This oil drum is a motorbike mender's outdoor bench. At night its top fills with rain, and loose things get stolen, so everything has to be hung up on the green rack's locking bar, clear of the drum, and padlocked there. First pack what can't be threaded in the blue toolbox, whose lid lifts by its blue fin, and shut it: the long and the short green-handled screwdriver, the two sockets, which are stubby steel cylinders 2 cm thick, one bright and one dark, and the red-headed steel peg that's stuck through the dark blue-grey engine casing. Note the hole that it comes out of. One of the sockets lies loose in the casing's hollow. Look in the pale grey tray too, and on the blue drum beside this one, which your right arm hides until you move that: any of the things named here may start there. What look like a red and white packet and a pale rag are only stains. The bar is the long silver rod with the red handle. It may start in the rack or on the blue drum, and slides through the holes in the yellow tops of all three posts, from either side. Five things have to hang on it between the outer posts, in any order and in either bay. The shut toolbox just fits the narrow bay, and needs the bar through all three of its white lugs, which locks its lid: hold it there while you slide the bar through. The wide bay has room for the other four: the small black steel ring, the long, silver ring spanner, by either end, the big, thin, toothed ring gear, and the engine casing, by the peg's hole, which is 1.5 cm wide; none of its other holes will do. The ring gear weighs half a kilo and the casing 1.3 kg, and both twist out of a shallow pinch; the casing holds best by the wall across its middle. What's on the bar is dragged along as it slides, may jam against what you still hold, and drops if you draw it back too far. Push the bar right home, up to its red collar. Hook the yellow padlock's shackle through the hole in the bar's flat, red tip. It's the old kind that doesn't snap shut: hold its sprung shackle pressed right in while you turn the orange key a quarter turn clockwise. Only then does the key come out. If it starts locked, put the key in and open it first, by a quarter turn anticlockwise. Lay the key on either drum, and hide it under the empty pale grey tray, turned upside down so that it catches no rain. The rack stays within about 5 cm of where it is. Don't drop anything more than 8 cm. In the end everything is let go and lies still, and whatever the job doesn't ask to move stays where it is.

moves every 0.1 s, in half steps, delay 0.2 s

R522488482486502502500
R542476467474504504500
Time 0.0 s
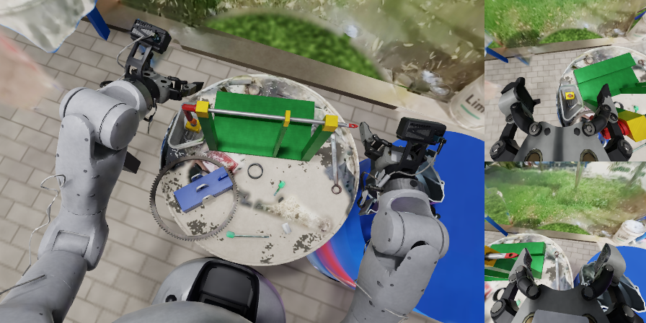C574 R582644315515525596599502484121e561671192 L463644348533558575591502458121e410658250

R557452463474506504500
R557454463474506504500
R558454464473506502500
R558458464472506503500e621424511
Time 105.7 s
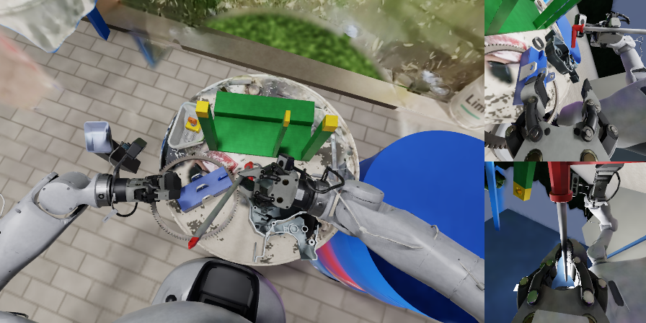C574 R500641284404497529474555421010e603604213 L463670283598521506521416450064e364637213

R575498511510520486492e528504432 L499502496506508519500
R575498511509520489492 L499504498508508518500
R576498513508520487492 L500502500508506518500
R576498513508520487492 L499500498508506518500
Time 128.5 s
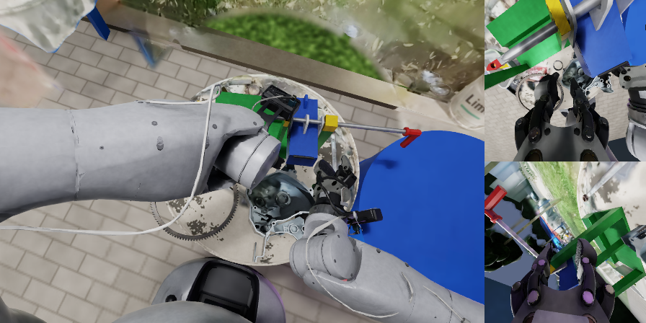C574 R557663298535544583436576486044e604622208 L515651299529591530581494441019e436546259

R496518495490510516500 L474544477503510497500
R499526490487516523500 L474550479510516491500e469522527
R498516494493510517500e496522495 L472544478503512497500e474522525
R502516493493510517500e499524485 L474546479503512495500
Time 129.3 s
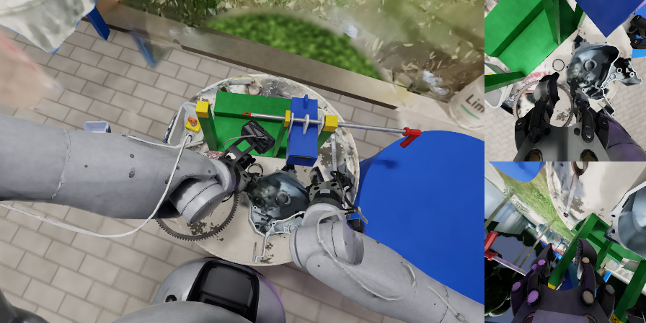C574 R556673293530568567414549489044e603627206 L505669292546583532564495423019e429554267

R531532477485514530500 L476566524511520494500e491554537
R537530478485514530500 L481564538510520492500e490560539
R538530475485514530500 L481566540508520493500
R527518487492508515500 L485540526506510498500
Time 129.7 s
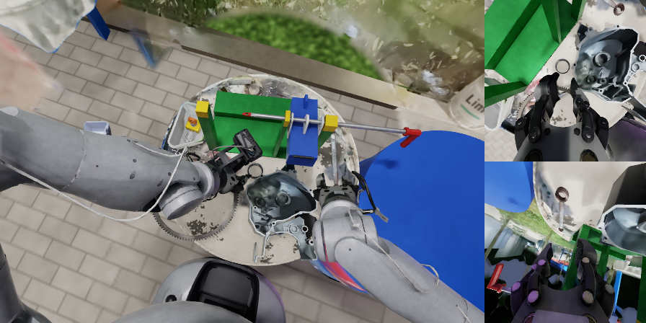C574 R561680288518581556404526493044e605628199 L502681297556577530550498414019e428562273

R523516488492506513500 L499538517502504499500
R518518486490506520500 L516538518503506497500
R527516487491510518500 L512542517502506499500
R518510490495506510500 L507528508
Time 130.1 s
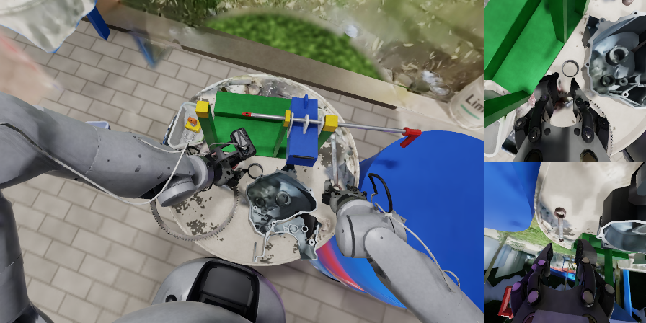C574 R565684285509587548401512497044e607628192 L502689302560574530545500411019e429570277

R512514498497504505500 L501512504e496514506
R511520501497502505500 L500504500e490508503
R509520501496502508500
R506516500498502507500
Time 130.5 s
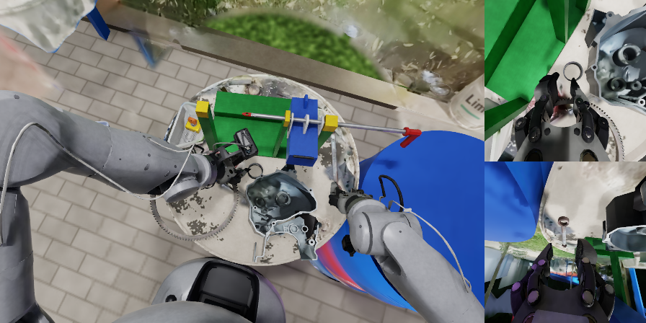C574 R567688284505589545400506500044e607628189 L503693304560574529543500410019e430574279

R507512502499502504500
R506514500497502503500e494516496
R507512502497502505500e494518496
R501514502498502507500
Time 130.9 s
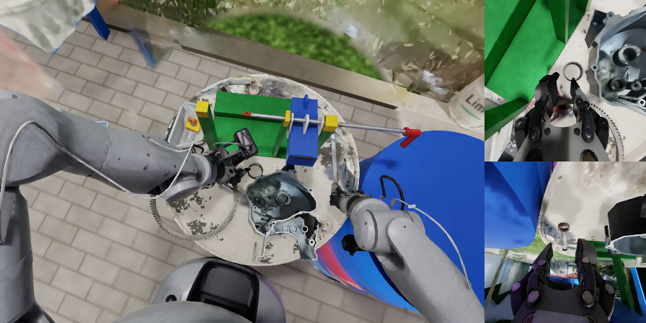C574 R569691284503590543400502502044e607630188 L503693304560574529543500410019e430574279

R503508501
hold
hold
hold
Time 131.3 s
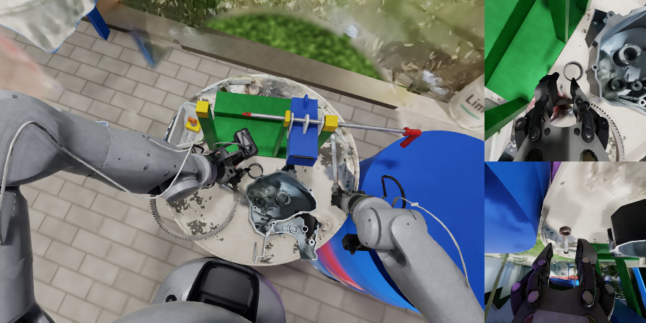C574 R569693284501591542400500503044e606632188 L503693304560574529543500410019e430575279

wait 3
R498518507 L513510506
R498534513 L523518512
R496532508 L521514506
R498526507 L513514502
R499524511 L511514501
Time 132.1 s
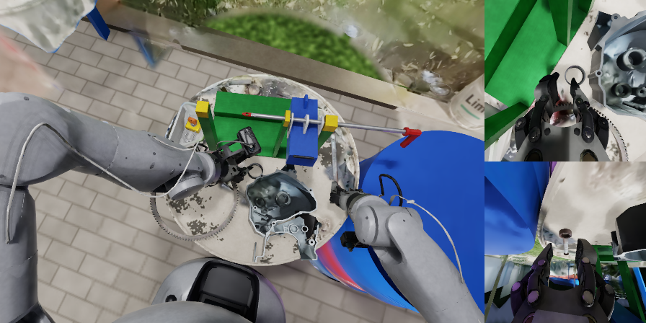C574 R569697286500591542400499503044e605633189 L506695306560574530544501410019e432577280

R499524509 L511514501
R496520508 L508510499
R497514505e490516503 L506508500
R498506501e492514501 L506510500
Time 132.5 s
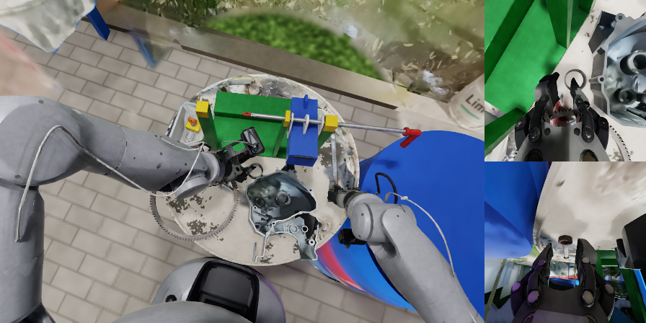C574 R569701288501590543400499503044e604635190 L507697306560574530544501410019e433579280

R497502499 L508512499
L508514498
L508512498
L506508498
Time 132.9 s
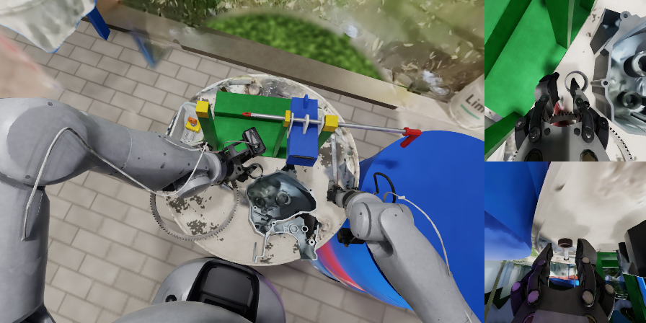C574 R569702288501591542400499503044e603637190 L508700307560574530544501410019e434581281

L504502499
hold
hold
hold
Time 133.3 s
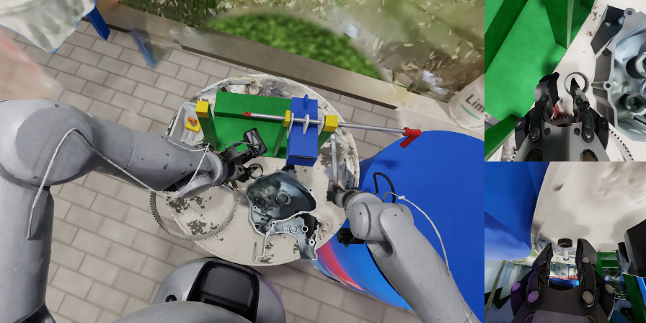C574 R569702288500591542400499502044e603637190 L509701307560574529543500410019e435582281

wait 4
R500500500499502498460 L500500500500500500481
R500500500499502498460 L500500500500500500481
R498500501500500500470 L500500500500500500492
R499500503500500500475 L500500500500500500494
R501500502500500500475 L500500500500500500494
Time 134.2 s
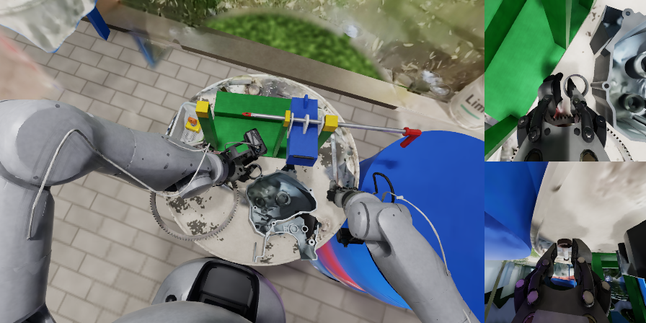C574 R569702288501591542400500503027e603637191 L509701307560574529543500410007e435582281

R500500500500500500475 L500500500500500500494
R500454500 L478474503
R503410501 L453448505
R506426511 L452450509
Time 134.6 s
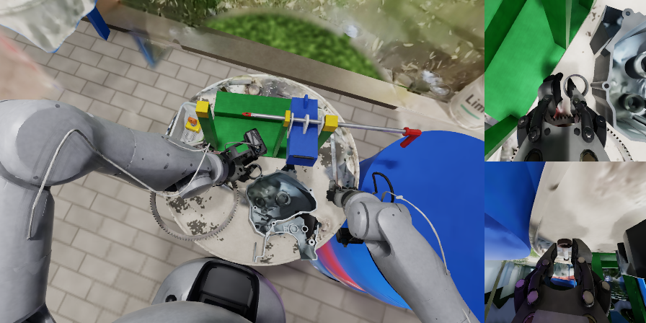C574 R568700287501592540400500503027e603637191 L508699306560574528543500410007e434580281

R508468510 L468468504
R504496501 L479482499e472486497
L481486500e474490498
L485488501
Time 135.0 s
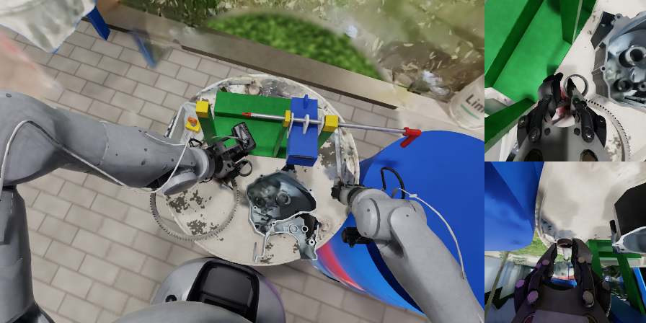C574 R569691288501591542400500503027e605634191 L500692307560574529543500410007e428573279

L487488500
L487490500
L487490500
L487492500
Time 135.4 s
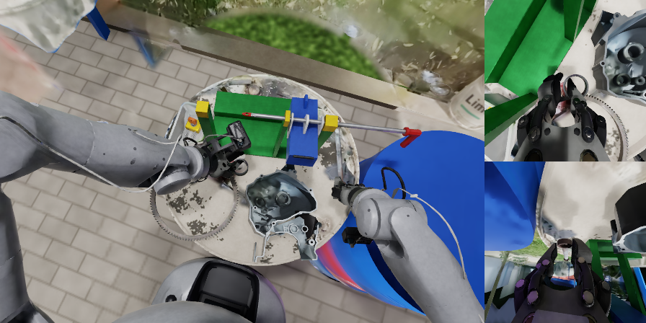C574 R569691288501591542400500503027e605634191 L498689307560574529543500410007e425572278

L492496501
L494498502
hold
hold
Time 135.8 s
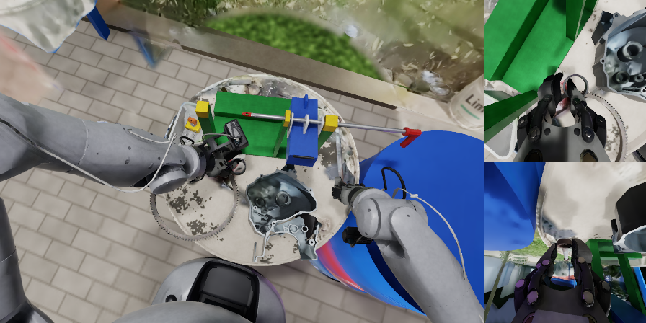C574 R569691288501591542400500503027e605633191 L497688307560574529543500410007e423570278

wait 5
R515482482503490497490 L504492492498496492494
R531464467504478494490 L508484487496492487494
R545458458504476492490 L510482484495492485494
R547458457506478492490 L510480484497492484494
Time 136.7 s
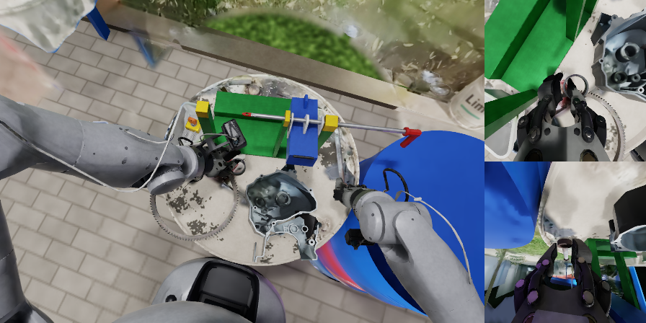C574 R571687285499590544400501494027e607630187 L497686306563572530546497411007e421571278

R547456457506476492490 L508482485495490485494
R547458457504476492490 L508482485495490485494
R547456457506476492490 L510480484494490483494
R544456454505474490490 L511480482494488481494
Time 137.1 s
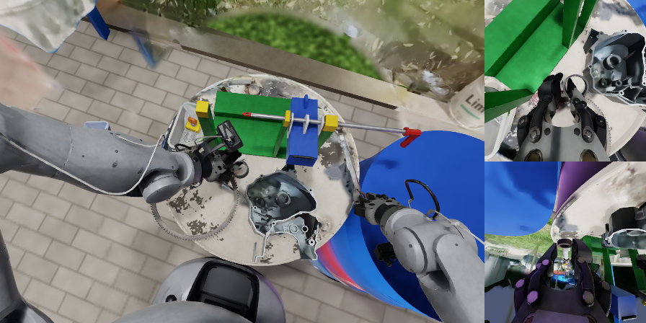C574 R579678277494588547403506476027e611619174 L499682303569565532550489414007e416572278

R538464460503480491490 L508484485495490485494e469518502
R536462461505478490490 L508482485495490485494e467520502
R533454458507470489490 L510476484494488481494
R529466467505480490490 L508484485495492485494
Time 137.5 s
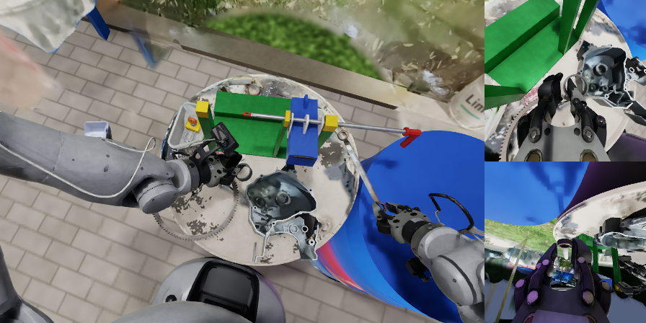C574 R585670269489587549410513458027e611607162 L500678300573558535555480419007e411574278

R529464467507480489490 L506486487495490485494
R524454458509468489490 L506480487493486479494
R531450454508468485490e468424447 L505478484491486478494
R528452457510468484490e466432452 L502480487491486478494
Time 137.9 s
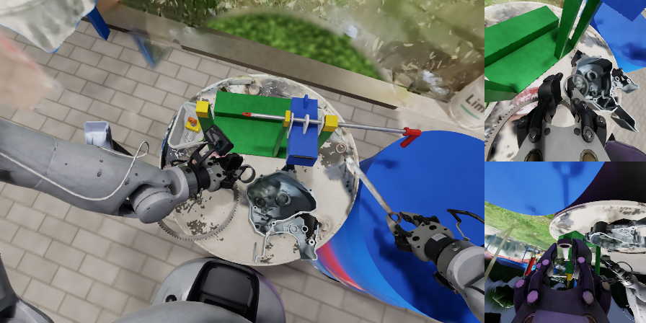C574 R589662262484584551422522441027e607595152 L502674298578549539558469425007e406578278

R518458458510468484490 L501480489491486478494
R514458460510468484490 L499484490489486478494
R507458464510468486490 L498484494489486478494e467538496
R505458469512468486490 L495484497491486478494e467538494
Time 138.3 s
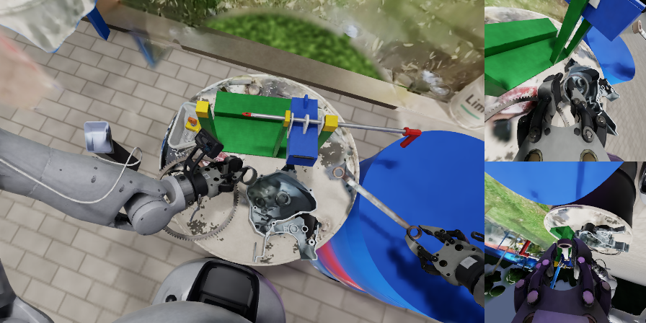C574 R592652254480582553443534425027e601585143 L502669296581539544559455433007e401584278

R498460473512468486490 L492486501490486476494
R492462475512468486490e472480473 L490490501489486478494
R487464479514468485490e472474478 L487490504489486478494
R488470477512468484490 L487490506489486478494
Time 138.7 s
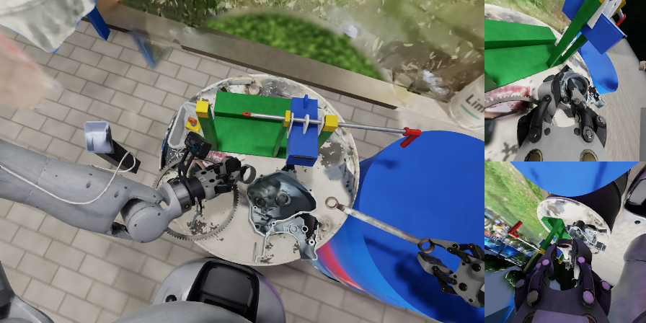C574 R590644248474579555467547418027e596584136 L501666296581530550557441442007e395590277

R481470481514468485490 L484492509489486478494
R476468485514468485490e475480483 L484494509489486478494
R473470488516468484490e473464488 L483494512489486478494
R475478487513470483490 L483494512489486478494e477530488
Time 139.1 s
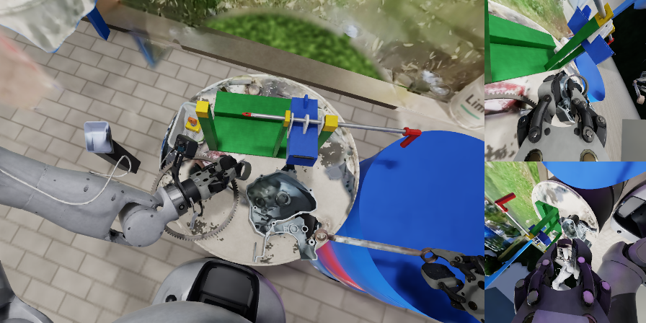C574 R586637245469576556494558419027e591581132 L498664297580520556551428453007e391595276

R469480489512470484490 L481494512489486480494e477530487
R465476495514468485490 L481494512488486481494
R462478500516468484490e488488495 L481492512489486478494
R460480500518468484490e491490497 L483492512489484478494
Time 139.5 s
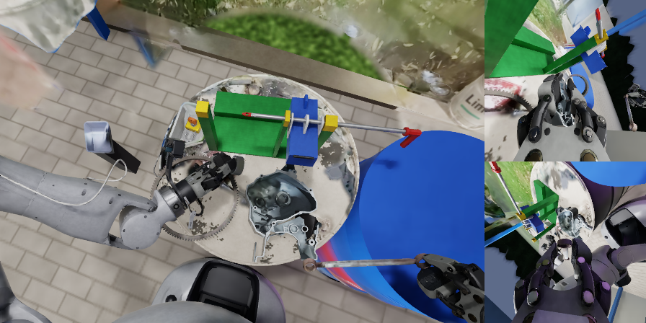C574 R579632242464575556520565426027e588578130 L494662299577513562543417464007e388601274

R458486499515468482490 L483496512489486480494
R457484503515470482490 L483494512489486478494
R452484509518468484490 L481494512489486478494
R449486510518468484490 L483494512489486480494
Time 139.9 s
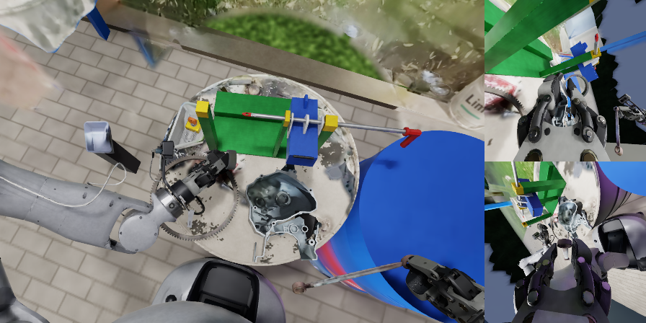C574 R571629243461573556544569442027e587578129 L491660302572506569532408475007e386604273

R447488513518468484490 L483494512489486480494
R446488515518468484490 L483494512489486478494e487528485
R445490518518468486490 L481496512489486478494e484530484
R444492520518468486490 L479494513487484479494
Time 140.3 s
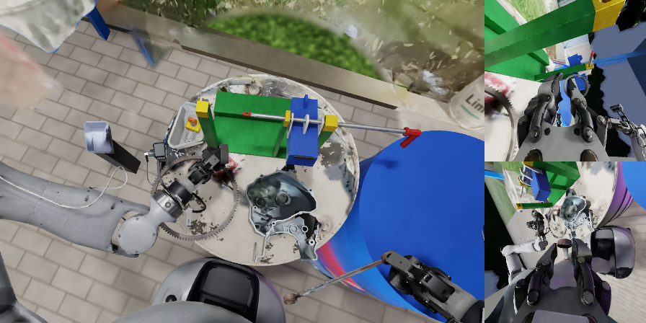C574 R560626245457571556563568463027e591581131 L487658304566501575519403485007e385608271

R442494523518468486490 L482494510487486479494
R439494526520466485490 L484492509489486478494
R440496528520468485490 L482494510489486480494e489528485
R438496529518468486490 L486494509489488478494e488532481
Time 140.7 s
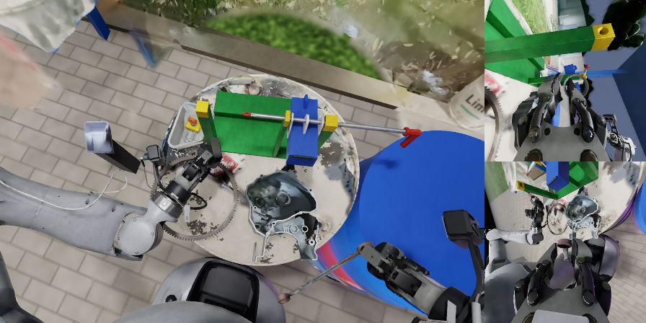C574 R549625250452568555577563489027e598586139 L483656307557498582504400495007e383613269

R437498531518468486490 L489498506492492488494
R435498534521466487490 L496502501
R433498534522466489490
R433498539520468491490
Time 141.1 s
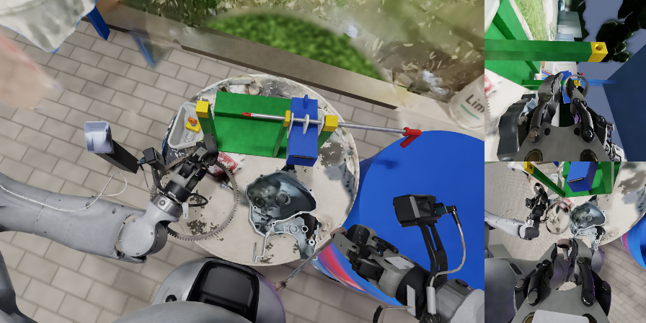C574 R538625256449568553585551516027e607598156 L481655308553497585495400500007e382616267

R429496542521466493490 Le490516489
R428492544523466493490 Le489518485
R434496544522466491490
R437498546522468489490
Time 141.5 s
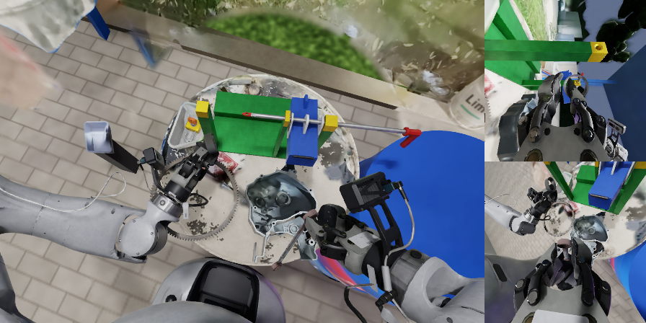C574 R527626264445565551583538541027e611618180 L481656308553497585495400500007e381617266

R443502550522470489490
R443504552522468489490
R446506555522470489490
R449506557522470489490 Le492512490
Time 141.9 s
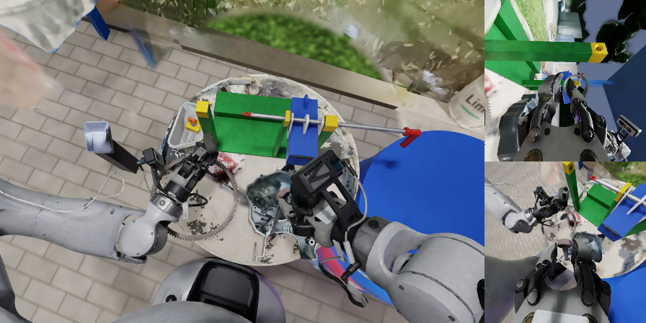C574 R516627274439563549574521564027e606625198 L481656308553498585495400500007e380618265

R451508558522470489490 Le492514488
R455508561522470489490
R470504537511484494490
R472504538511484496490
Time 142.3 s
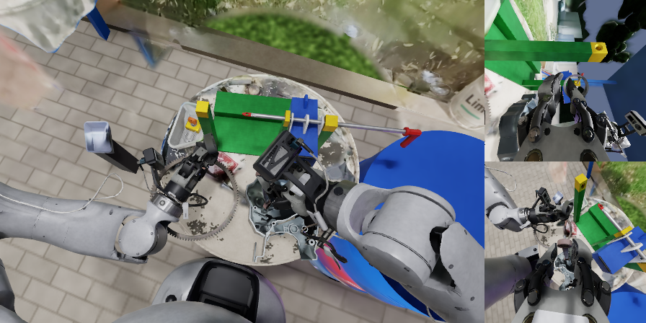C574 R507629286435562545558502581027e601627210 L481656308553498585495400500007e379619264

R467508555520476491490
R476506542513484496490
R476506542513484496490
R472508557520476491490 Le495510491
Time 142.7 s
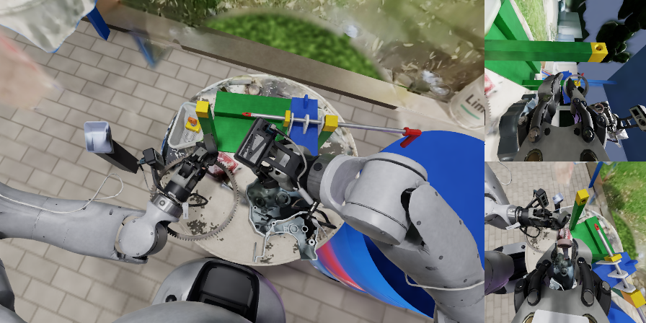C574 R502631294433560542547491588027e596627218 L481656308553498585495400500007e379620264

R478508543511484494490 Le494512489
R479506545511484496490
R477508560521476493490
R484508547513484496490
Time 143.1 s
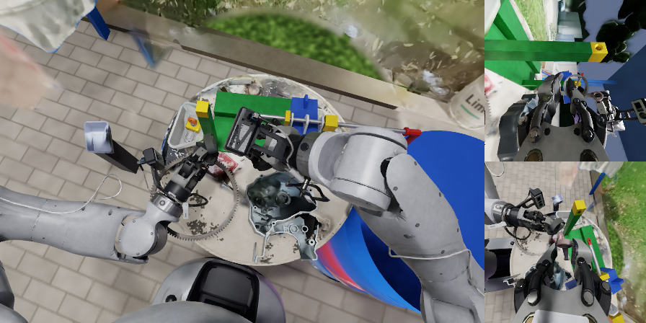C574 R498632303430559540533478592027e591626224 L481656308553498585495400500007e378621263

R485508538510488497490e468508525
R484510541513484496490e466506526
R484512541510486499490
R487510532506490498490
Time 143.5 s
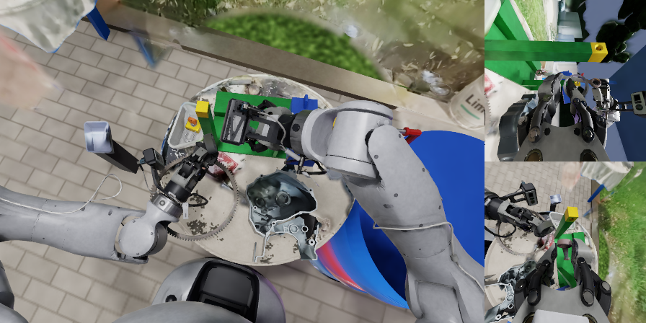C574 R496634312428559537520466592027e585626230 L481656308553498585495400500007e378621262

R494512521
R498514513 Le496510493
R501516508501500502490e506492498 Le495510491
R500516506e510488497
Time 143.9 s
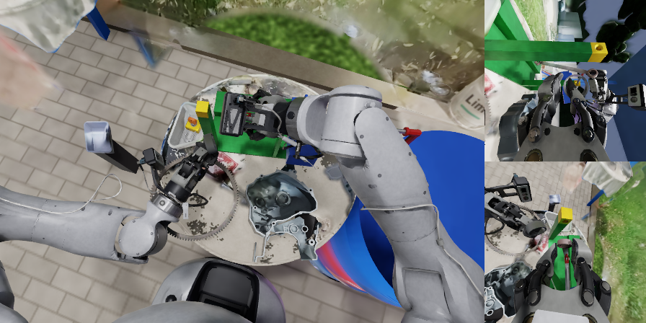C574 R495637317427559536515463592027e582626232 L481655308553497585496400500007e378621262

R507514508
R507512508
R502512508500498500490
R502512506
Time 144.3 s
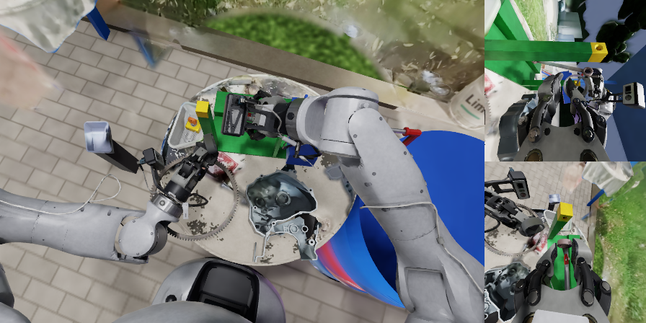C574 R495640318427558536515463592027e582625232 L481656308553498585495400500007e378622261

R499506503e506488500
R496502499e508486499
hold
hold
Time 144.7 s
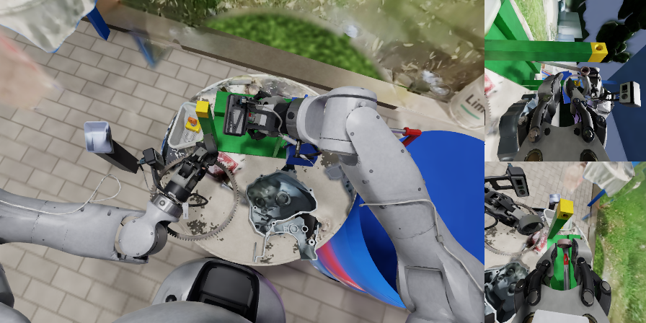C574 R496642319427559535514463592027e583625232 L481656308553498585495400500007e378622261

hold
hold
hold
hold
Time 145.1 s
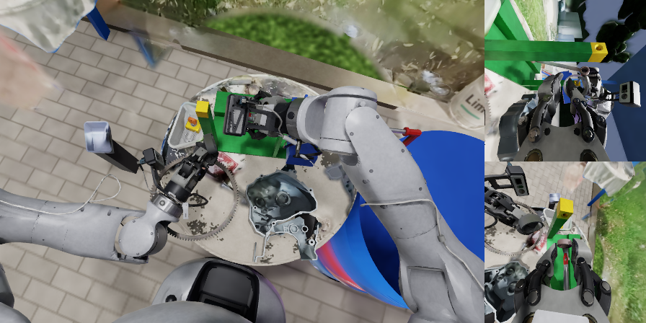C574 R496641319427558535514463592027e583624232 L481656308553498585495400500007e378622261

hold
R515500499
R527500498
R522500497
R518498496
R518500496e518480492
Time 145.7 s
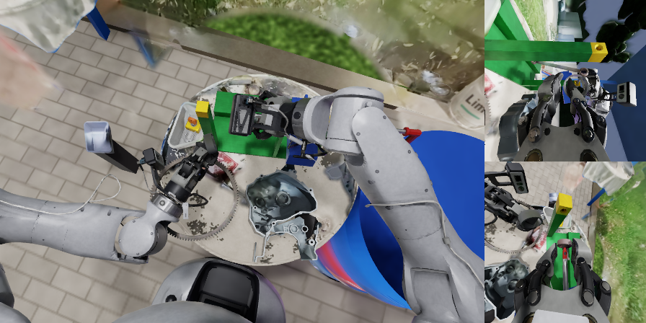C574 R499641319427558535515463592027e585623231 L481656308553498585495400500007e378622261

R520500498e520476491
R519502500
R515502499
R513502496
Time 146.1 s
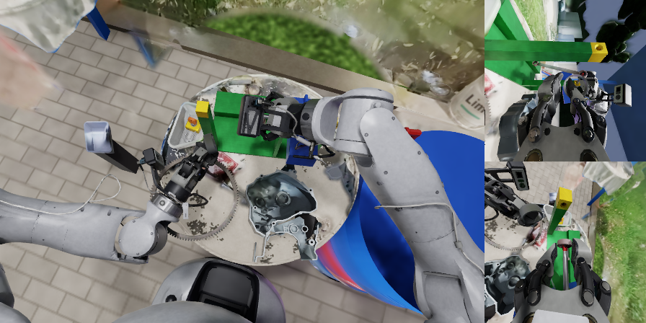C574 R503641319427558535515463592027e588621230 L481656308553498585495400500007e378622261

R516504497e514484491
R514504498e515480493
R513504500
R506500500
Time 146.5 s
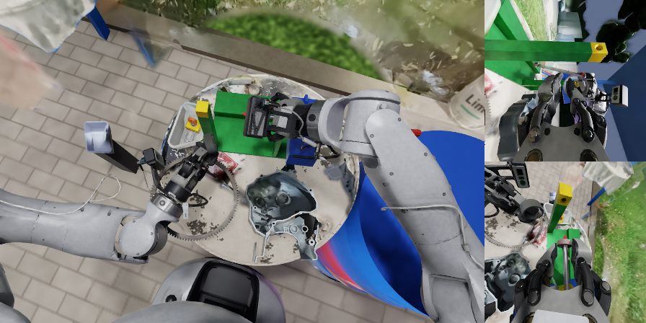C574 R505642318426558535514463592027e589619228 L481656308553498585495400500007e378622261

hold
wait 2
R499500498500500500516
R499500498500500500516
R500502500500500500513
